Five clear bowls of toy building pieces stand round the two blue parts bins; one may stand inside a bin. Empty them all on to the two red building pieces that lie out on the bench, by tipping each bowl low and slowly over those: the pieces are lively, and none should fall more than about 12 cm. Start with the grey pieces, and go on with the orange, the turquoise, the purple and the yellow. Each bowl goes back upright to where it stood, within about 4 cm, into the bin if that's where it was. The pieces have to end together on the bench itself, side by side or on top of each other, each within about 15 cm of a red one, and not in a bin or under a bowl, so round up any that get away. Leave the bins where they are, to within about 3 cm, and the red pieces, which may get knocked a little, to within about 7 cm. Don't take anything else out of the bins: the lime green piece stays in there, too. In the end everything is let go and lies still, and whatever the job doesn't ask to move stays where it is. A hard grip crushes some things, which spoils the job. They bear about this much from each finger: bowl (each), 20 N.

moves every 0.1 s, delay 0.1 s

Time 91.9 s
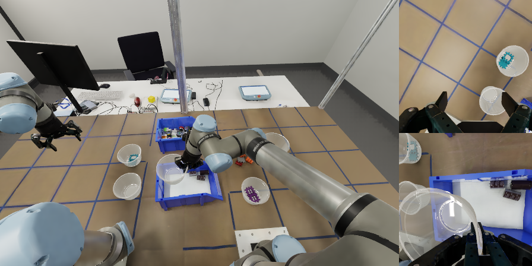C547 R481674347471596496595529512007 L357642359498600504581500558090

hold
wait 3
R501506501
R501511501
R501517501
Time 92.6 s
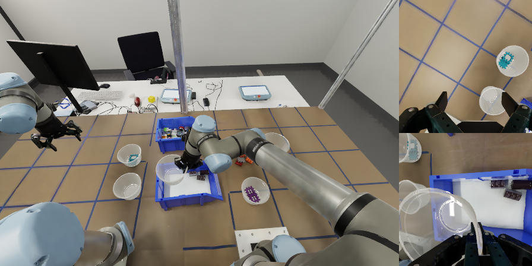C547 R481674346471596496595529513007 L357642359498600504581500558090

R502521501
R502523501
R502524500
R502520500
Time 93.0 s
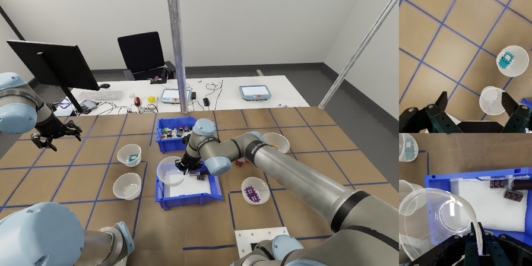C547 R481679346472596496595529513007 L357642359498600504581500558090

R502520500
R502521500
R502522501
R501524501
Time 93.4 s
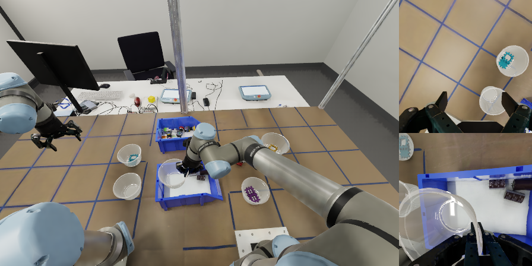C547 R481684346472596496595529513007 L357642359498600504581500558090

R501524501
R501524501
R501521500
R502521500
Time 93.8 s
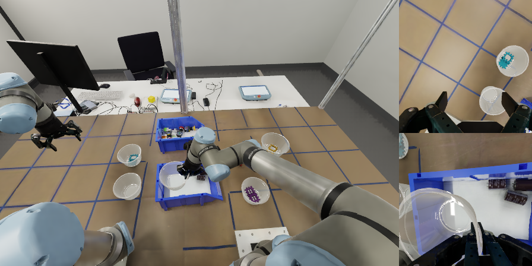C547 R482690347472596496595529513007 L357642359498600504581500558090

R502521500
R502522500
R502523501
R502524501
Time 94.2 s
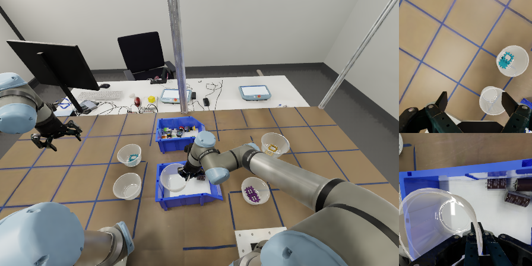C547 R482695347472596496595529513007 L357642359498600504581500558090

R502524501
R502521501
R500517500
R499514500
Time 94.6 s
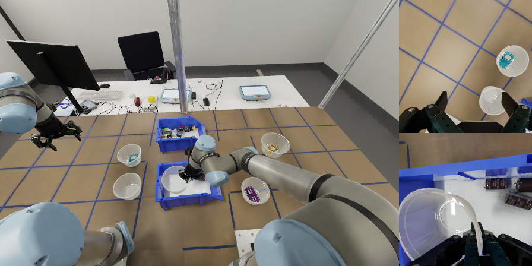C547 R482701347472596496595529513007 L357642359498600504581500558090

R498512500
R498512500
R498509500500500501527
R498507500500500501527
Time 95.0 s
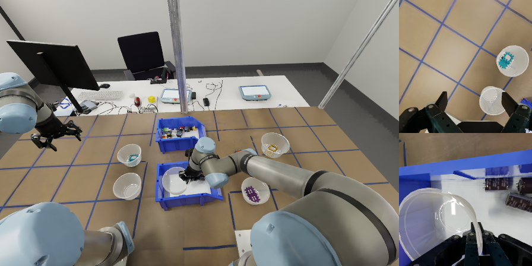C547 R482704347472596496595529512007 L357642359498600504581500558090

R499503500500500501527
R500499500500500500527
R502492500500500500511
R504487500
